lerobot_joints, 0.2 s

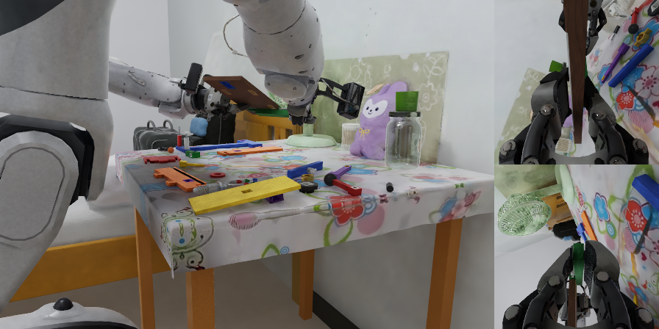R joints -39 -41 12 -97 65 4 -2, 474 -54 140, 59 70 -40, -38 -20 -90, 12. L joints 86 -58 -62 -92 133 4 39, 377 62 166, 48 -88 0, -36 -20 -91, 11. Camera -22 -813 207, 41 89 -20, 91 -42 0
{"right_j1.pos": -38.9, "right_j2.pos": -40.7, "right_j3.pos": 11.7, "right_j4.pos": -96.7, "right_j5.pos": 64.6, "right_j6.pos": 3.7, "right_j7.pos": -2.0, "right_grip.pos": 10, "left_j1.pos": 86.1, "left_j2.pos": -58.0, "left_j3.pos": -61.8, "left_j4.pos": -92.1, "left_j5.pos": 132.9, "left_j6.pos": 4.0, "left_j7.pos": 39.2, "left_grip.pos": 9}

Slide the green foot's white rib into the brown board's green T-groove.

{"right_j1.pos": -39.4, "right_j2.pos": -41.9, "right_j3.pos": 11.1, "right_j4.pos": -98.0, "right_j5.pos": 64.1, "right_j6.pos": 4.0, "right_j7.pos": -4.2, "right_grip.pos": 0, "left_j1.pos": 86.1, "left_j2.pos": -58.0, "left_j3.pos": -61.8, "left_j4.pos": -92.1, "left_j5.pos": 132.9, "left_j6.pos": 3.9, "left_j7.pos": 39.2, "left_grip.pos": 0}
